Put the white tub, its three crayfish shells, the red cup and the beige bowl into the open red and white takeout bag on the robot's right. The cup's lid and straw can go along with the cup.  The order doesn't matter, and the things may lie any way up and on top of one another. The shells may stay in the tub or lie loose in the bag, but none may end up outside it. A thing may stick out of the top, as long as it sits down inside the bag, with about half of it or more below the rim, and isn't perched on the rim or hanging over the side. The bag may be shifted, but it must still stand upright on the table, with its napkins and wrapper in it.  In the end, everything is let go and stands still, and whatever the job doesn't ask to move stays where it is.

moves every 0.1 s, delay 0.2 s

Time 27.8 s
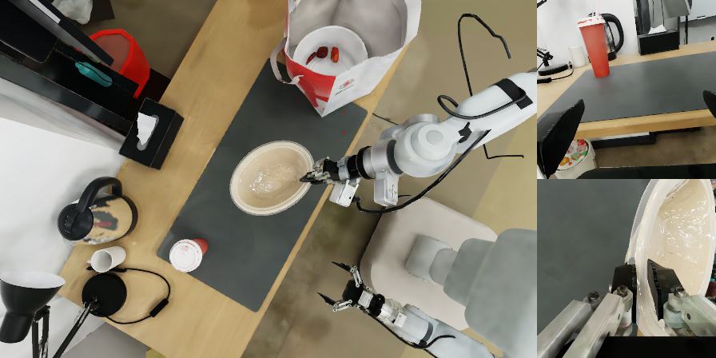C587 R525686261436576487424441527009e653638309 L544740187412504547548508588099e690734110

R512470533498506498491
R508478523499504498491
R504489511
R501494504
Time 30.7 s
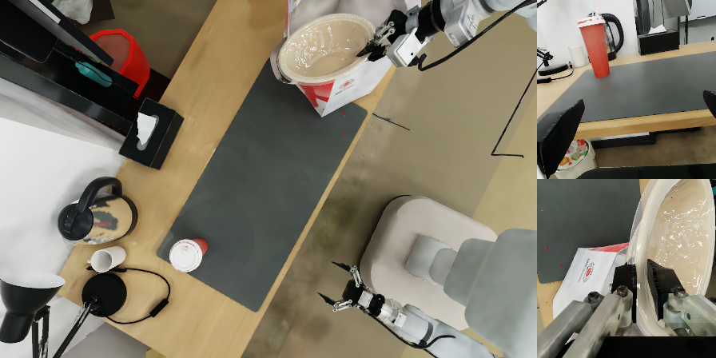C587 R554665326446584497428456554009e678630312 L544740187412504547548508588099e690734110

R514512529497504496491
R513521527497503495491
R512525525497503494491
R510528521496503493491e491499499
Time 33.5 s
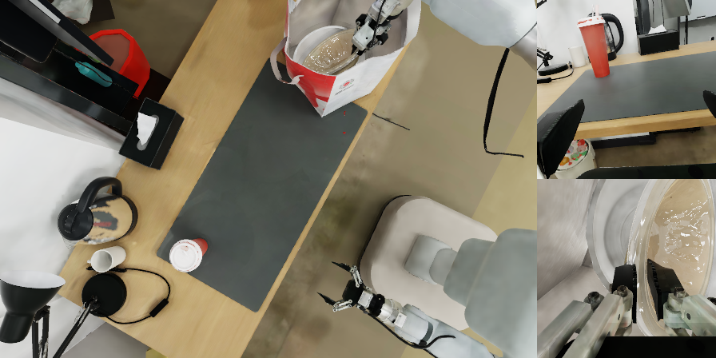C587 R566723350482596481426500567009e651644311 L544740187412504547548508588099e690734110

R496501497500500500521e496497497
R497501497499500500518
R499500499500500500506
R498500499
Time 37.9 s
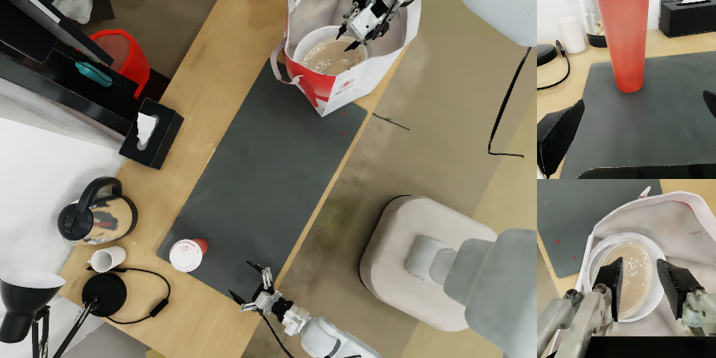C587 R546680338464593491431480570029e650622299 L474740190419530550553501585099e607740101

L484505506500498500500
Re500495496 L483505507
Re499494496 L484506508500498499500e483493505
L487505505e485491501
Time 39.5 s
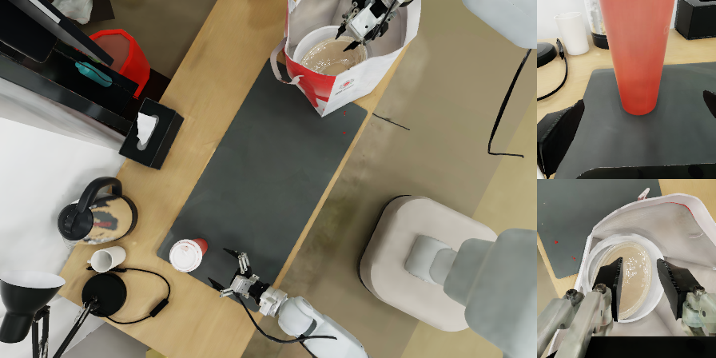C587 R546680338464593491431480569029e648620297 L459744197416530546548500588099e592735109

hold
L491504506
L483508511
L478510512
L477511510
L486507505
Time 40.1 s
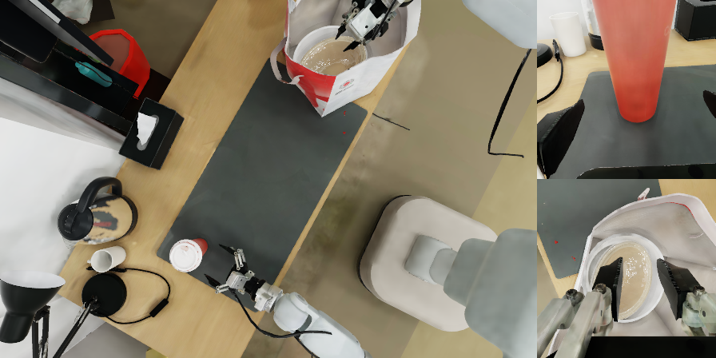C587 R546680338464593491431480569029e648620297 L454746201417530546548500588099e589735112

L488507504
L486506506e488492508
L486506507499500499500e487492509
L491504502
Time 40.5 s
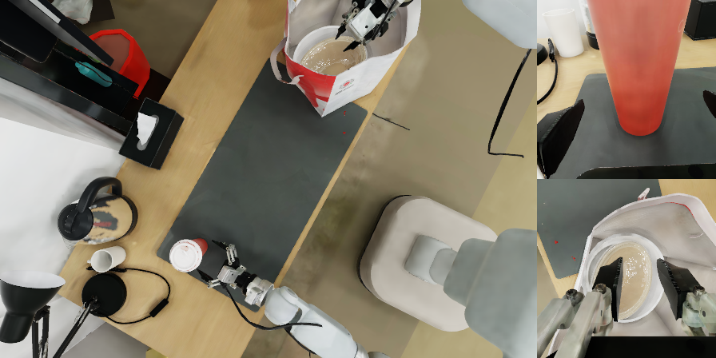C587 R546680338464593491431480569029e648620297 L448748204417530546548499588099e585733117

L493503502
L493504503
L493504503
L493503502
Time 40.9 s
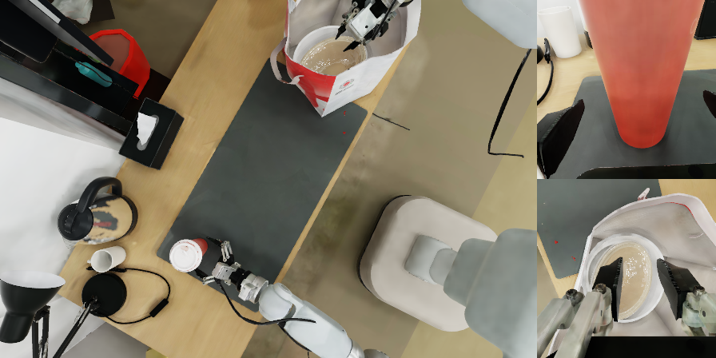C587 R546680338464593491431480569029e648620297 L445750206417531546548500588099e582732120

L494503503
L494503503
L494502503
L497501501500500500460
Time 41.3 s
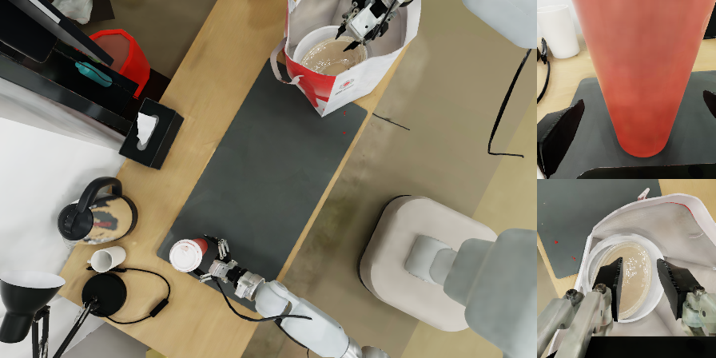C587 R546680338464593491431480569029e648620297 L442751207417531546548500588099e580731122

L499501500500500500460
L500501499500500500460
L500501499500500500460
L500500500500500500460
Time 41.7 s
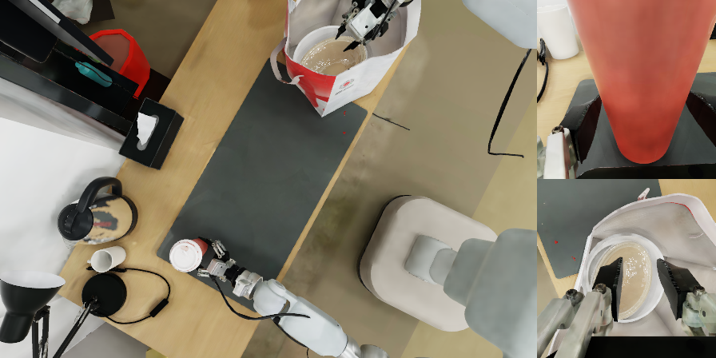C587 R546680338464593491431480569029e648620297 L441751207417531546548500588063e579731123

L500500500500500500460
L500501500500500500460
hold
hold
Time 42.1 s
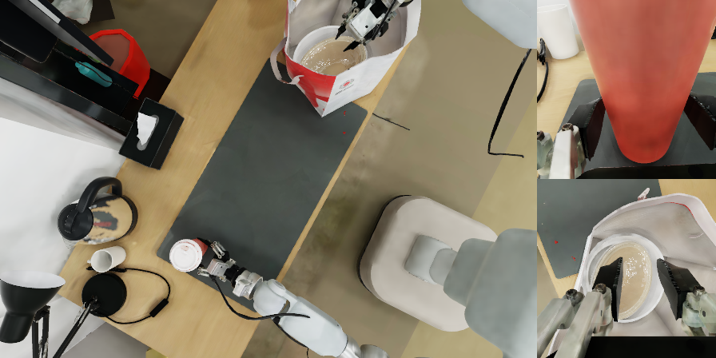C587 R546680338464593491431480569029e649620297 L441751207417531546548500588063e579730123

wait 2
R500498496499500501500 L505489506500504500490
R499495493498501502500 L510478512500509500490
R498493490497501503500 L514469517501511500490
R496494489497501503500 L516468520501511500490
R497494489497501502500 L519471523501512500490
R498496491 L513479515501508501490
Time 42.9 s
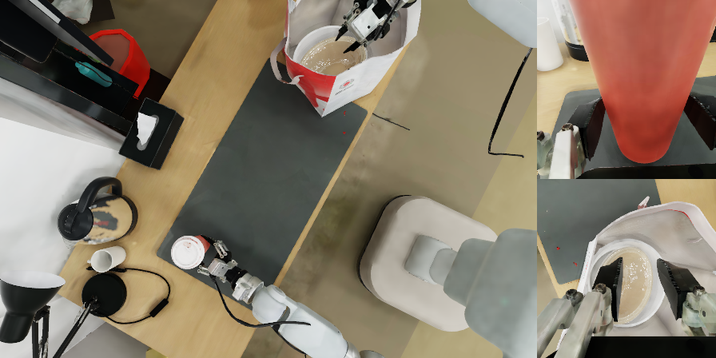C587 R545678335460591489433479571029e651619297 L447743213424532557560499580063e578728120

R498495491497500502511 L513480515501508501490
R497494489496501503511 L518480521500510500490
R497493489496501503508 L519475522500510501490
R497492486496500503514 L520475522501510501490e491485492
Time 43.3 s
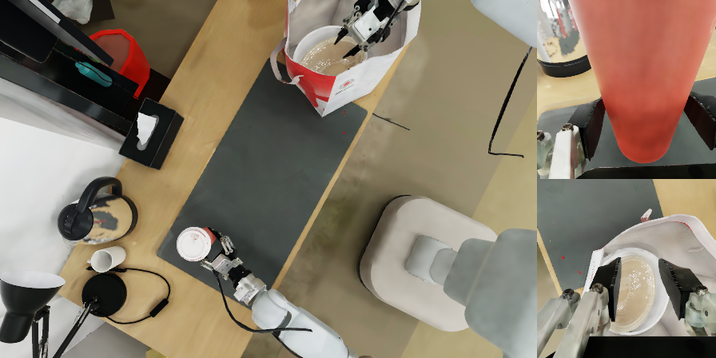C587 R544676332458589486434480573038e653618298 L453735221433532567570498571063e576724117

R497492486496501503513 L522477522501511500490e490483492
R497493489497501502509e504495498 L515481516500508501490
R497493488496500502514 L516482518500508501490
R497493487496501503512 L521482521500510500490
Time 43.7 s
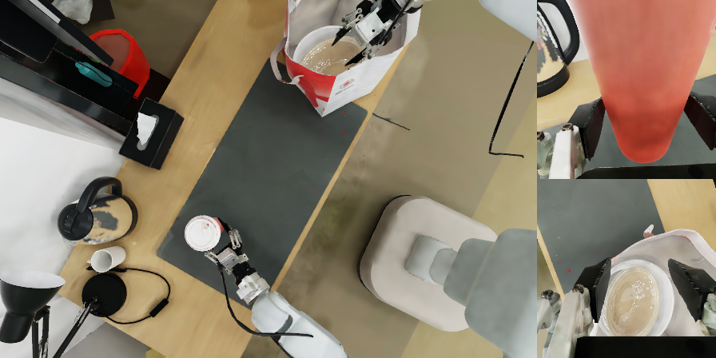C587 R543673327454587481436482574051e656617298 L460727229442531576579498561063e573719115

R497494490497501502508 L514484515500507500490
R498493488497500502513 L514483514500507501490e492486497
R496492484496501503512 L520482519500509500490e491484497
R496490483495501504520 L522478522500510501490
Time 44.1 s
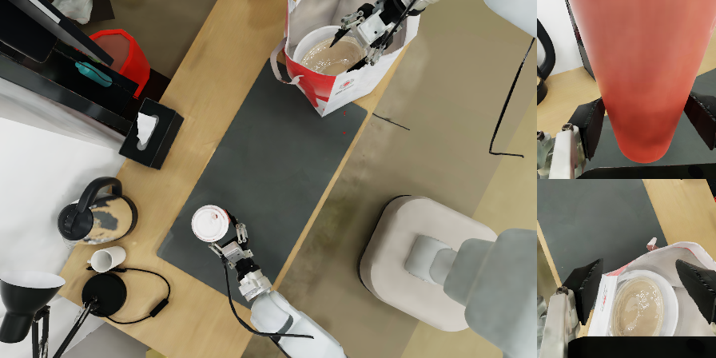C587 R542670323451584478437483576065e659616298 L467722236452531582586497552063e570716116

R496491483494500504514 L523478522500510501490
R496491483495501504520 L522480522500510500490
R496490483495501503513 L523479523500510500490
R497489481495500503510 L521479521500509501490e490482503
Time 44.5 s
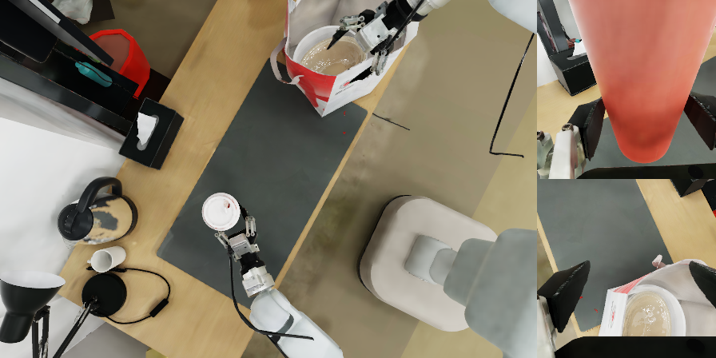C587 R540667317445579473440485578087e662616299 L476714245464531588592498539063e567710116

R496491483495501504500 L521480520500509501490e489481503
R497490483495501504500 L521481519500510500490
R497491482495501503500 L521481520500510500490
R496490482495501503500 L521481520500509500490
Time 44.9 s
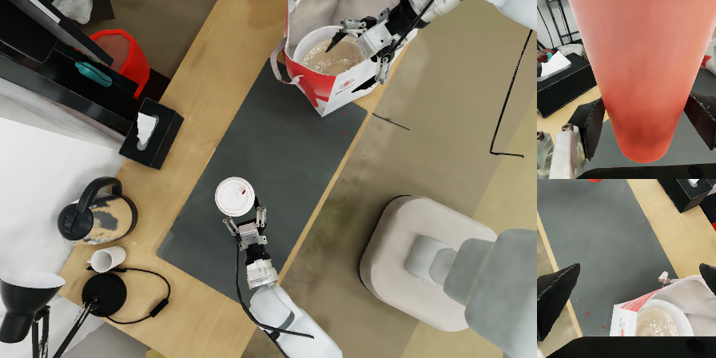C587 R539663312441575469441487580097e665616300 L485707252475531592596498527063e563705118

R497490483494501504500 L521480520500509500490
R497490483494501504500 L522481520500509500490e491481508
R497490483495501503500e507497499 L521481520500509500490e491479508
R496489481495500503500e505496498 L521481519500509501490
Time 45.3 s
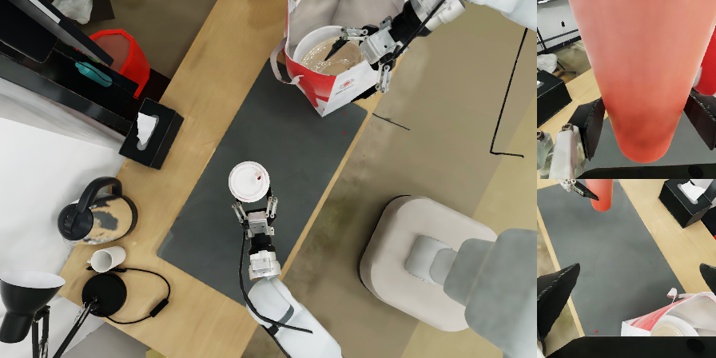C587 R537659305436568464444491582097e669616302 L495699262490531595599497512063e560700124

R496490482495500503500 L521480519500509501490
R497491482495501503500 L522481520500509500490
R497489482495501504500 L521481520500508500490
R497489481495501504500 L522482519500508500490e493480513
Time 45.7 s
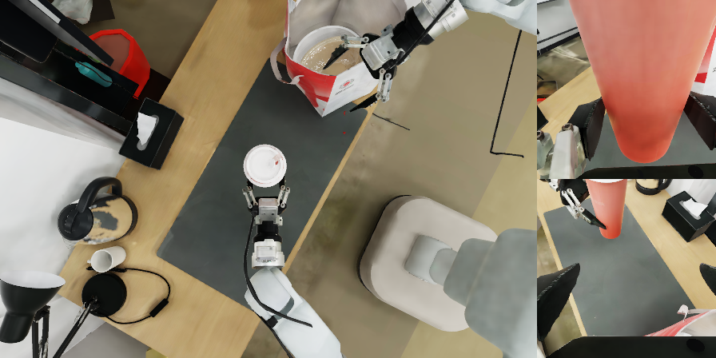C587 R535655298433562461446494584097e672616302 L505691270503531595600498498063e556693129

R497491482495501503500 L521482517500508500490e494478512
R499494487496500502500e503495496 L512488510500505501490
R499494489497500502500e502494495 L509490509500504500490
R498496491 L511491510500505500490
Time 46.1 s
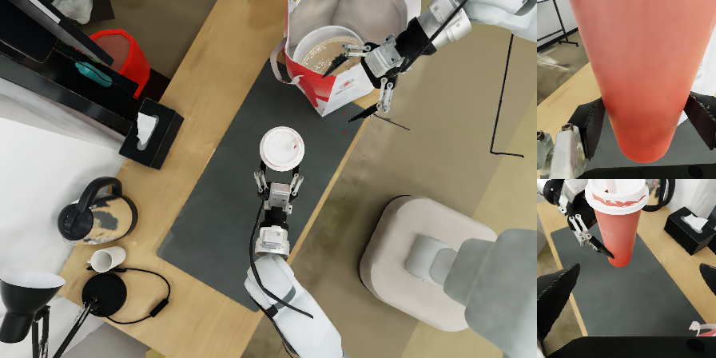C587 R534650292429556457447497585097e674616303 L513685277513531594599498487063e554687135

R499496490498500501500 L512489511500505500490
R499496491 L508492508500503500490e498486505
R500497494 L503496503e498487499
R500497496499500501500 L502497502500501501490
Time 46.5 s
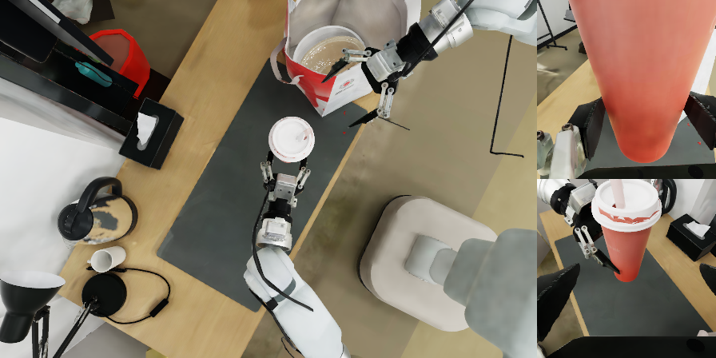C587 R533649290428554457448498585097e675615302 L518681281519530593598497481063e553684138

R499498496 L503496503
R500498496e499493494 L506494504500502500490
R499497496e499491492 L506495504
R500499496499499500500 L505495504500502500490
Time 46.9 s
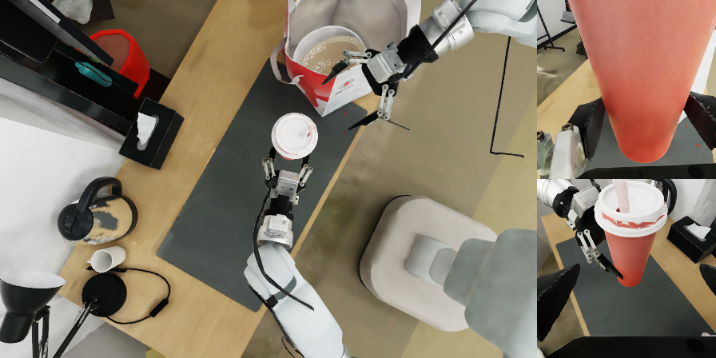C587 R533648289427552456448499586097e676615302 L519680282520531593598498480063e553681139

R500499496 L505496504e499487502
R500500498 L503496503500501500490e499486500
hold
Re500496497
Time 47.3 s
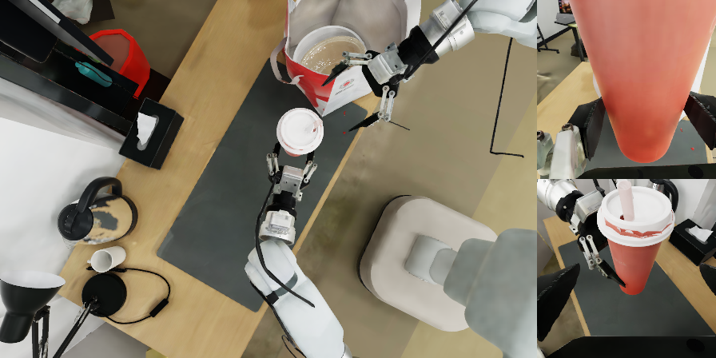C587 R533648288427552455448499585097e675613300 L521679284523531592597497477063e553678140

Re500496497
hold
R500499498
R500499498
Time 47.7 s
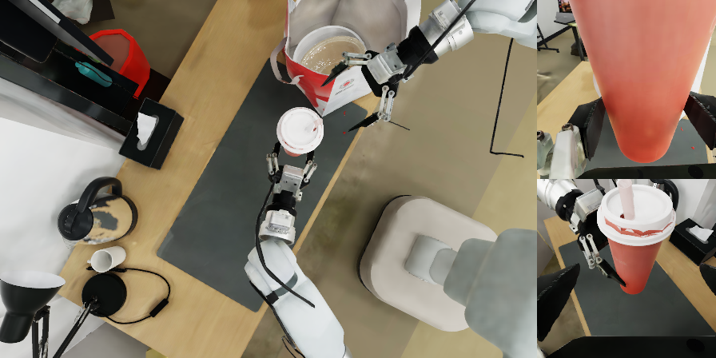C587 R533648288427552455448500585097e675613300 L521679284523531592597497477063e552677140

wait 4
R493504496
R486509492
R482513490
R482512490
R482511490
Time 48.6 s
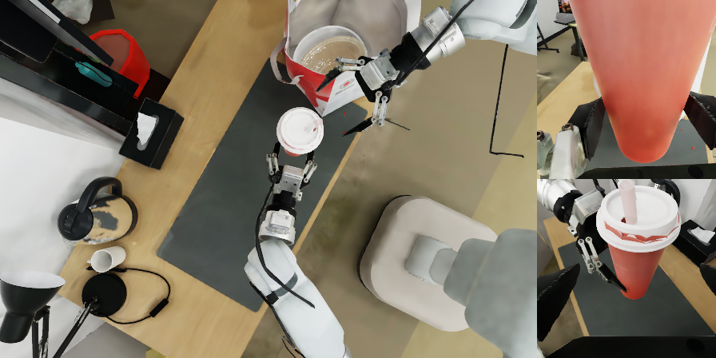C587 R529651285427552455447500585097e671612299 L521678284523531592597497477063e552677140

R483511490
R484511492
R487509493
R489507495
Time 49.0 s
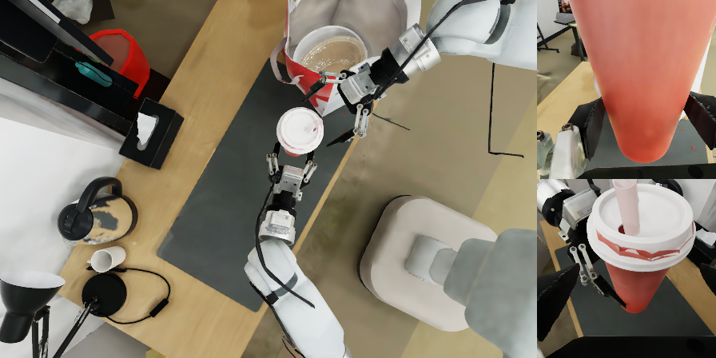C587 R522655281427552455447500585097e666613298 L521678284523531592597497477063e552677140

R493504497
R494504498
R494503498
R494504497
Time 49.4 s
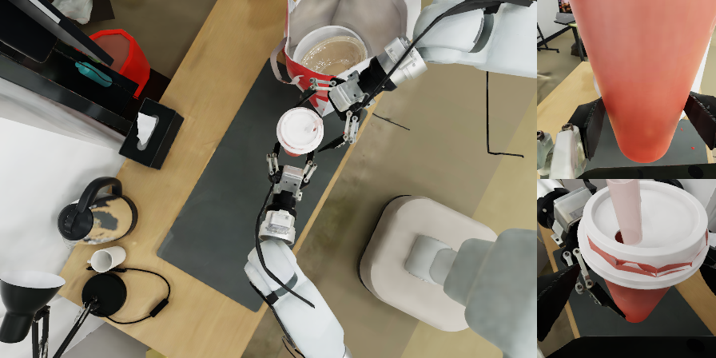C587 R519657279427552455447500585097e662614298 L521678284523531592597497477063e552677140

R493504497
R493504497
R494504497
R496502499500501500460
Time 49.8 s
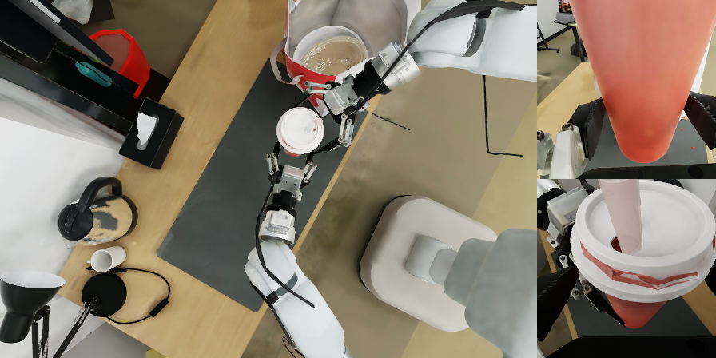C587 R517659278427552455447500585097e661614297 L521678284523531592597497477063e552677140

R498501500500501500460
R500501500499501500460
R500501500500500500460
R500500500500500500460
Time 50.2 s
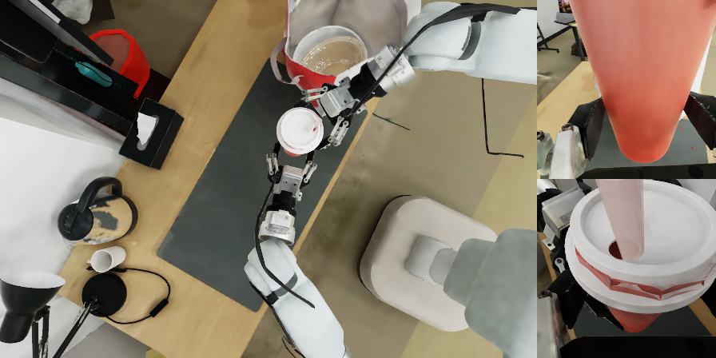C587 R516659277427552456448500585075e660614297 L521679284523531592597497477063e552677140

R500500500500500500460
hold
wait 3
L500500500500500500536
L500500500500500500536
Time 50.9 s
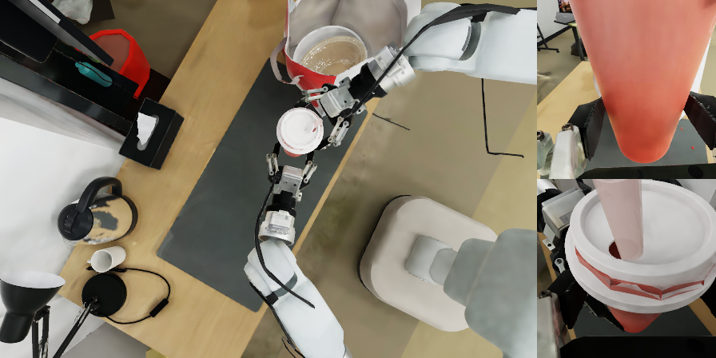C587 R516659277427552455448500585075e660614297 L521679284523531592597497477063e552677140

L500500500500501500532
R500502501 L500501499500501500514
L498502499
L498503498
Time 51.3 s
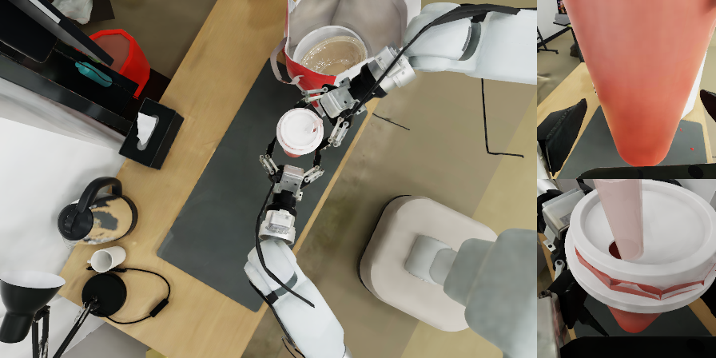C587 R516659277427551455448500585075e660614297 L521678284523530592597498476096e552677140

L498503498
L499503499
L496499487
L493495476
L490490467
L493487467
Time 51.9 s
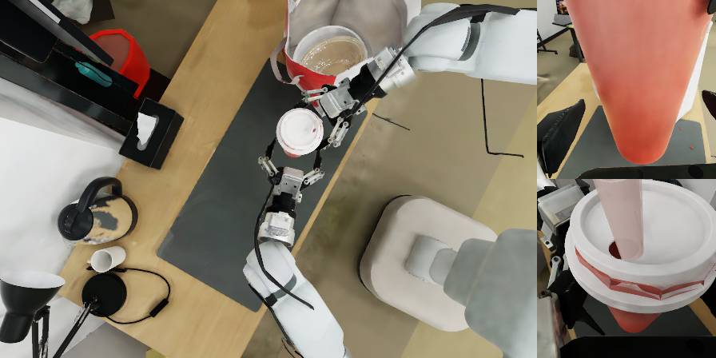C587 R516659277427551455448500585075e660614297 L521677281523530592597498476097e553676138

L494487469
R501498508500501499490 L495487469
R503497515501502499490 L496486467e504488474
R503495519501503499490 L495484466e505486474
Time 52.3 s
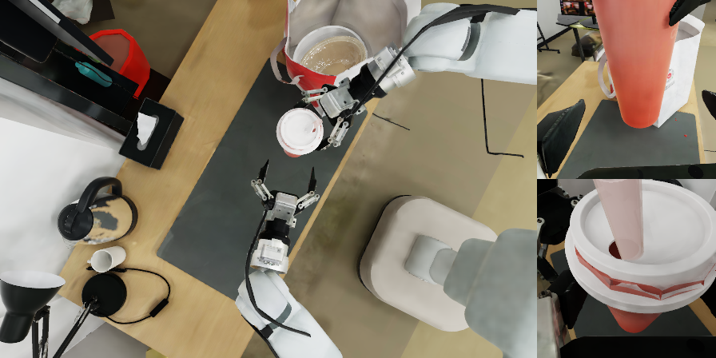C587 R516659278427552456448500586075e660614297 L517672267523531592597498476097e553673128

R502496511 L496492479
R503494514501502499490 L498491481
R505494519501503498490 L499487474
R504492523501503499490 L495482469
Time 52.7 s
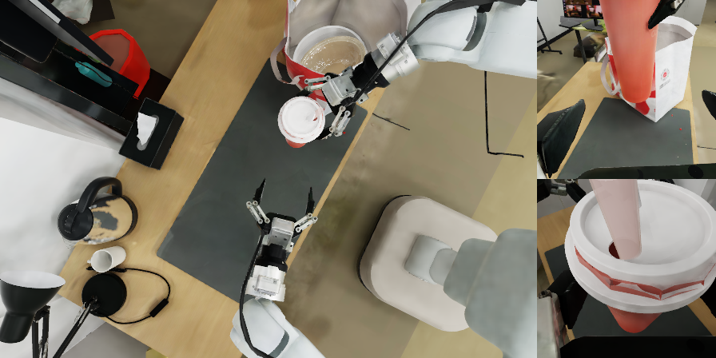C587 R517659284427554459451500587075e661614297 L516667257524531592597498476097e555670120

R505492526502504499490 L498484475
R506492532502505498490 L500485479e506486484
R507490534502505498490 L500491487e505486488
R507491535502505498490 L499499494
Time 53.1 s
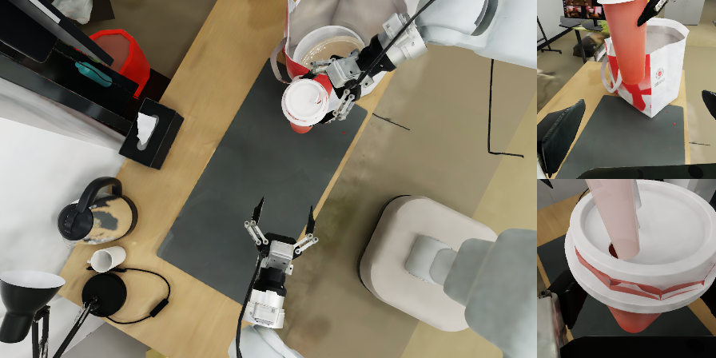C587 R519657293426557463455500589075e661614297 L515660248523530592597498476097e556667116

R507491534502505498490 L500504499
R507492534502506498490 L500502499
R508493534502506497490 L500502498
R508494533502505497490 L500502498e502492496
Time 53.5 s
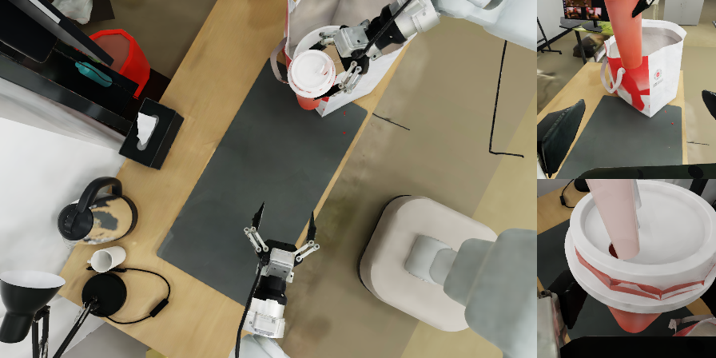C587 R522655307426560470462499592075e662613297 L515658246523530592597498476097e557664113

R507495534502505498490 L499502498e502490495
R507499534502506497490 L498503498
R507502533501506497490 L499502498
R507504532501506497490 L498501498
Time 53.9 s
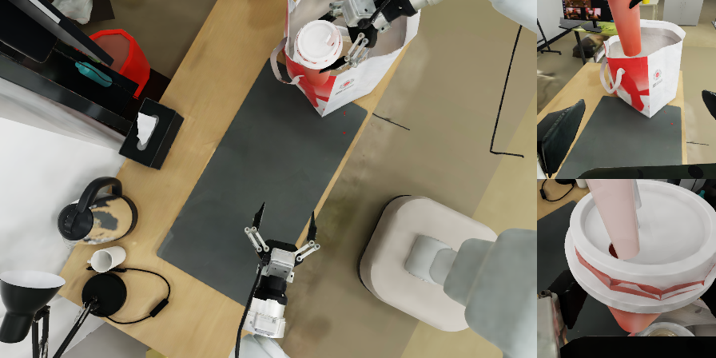C587 R526654323427565479470498596075e660614297 L515658246524531592597498476097e558662113

R507512531500506496490e491501498 L499501498
R506516528500506496490e491502498 L499502498
R504520523499505497490 L499502498e502492496
R504523520498505497490 L499502498e503491496
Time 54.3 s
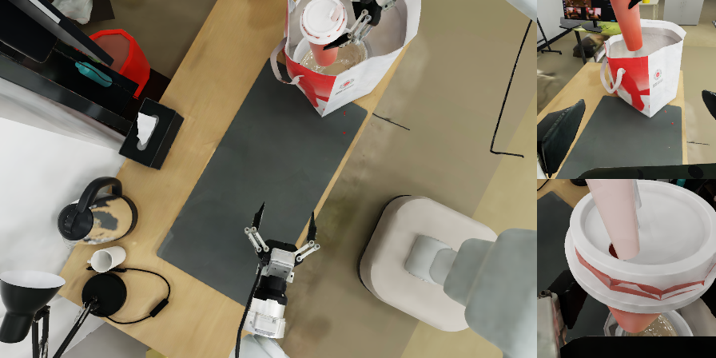C587 R529658336429569486479498598075e658616298 L515658246523530592597498476097e558661113

R504527519497506497490 L498503498
R504528517497506497490 L498502498
R503529514497505497490 L499502498
R503530512496504497490e491507501 L499501498
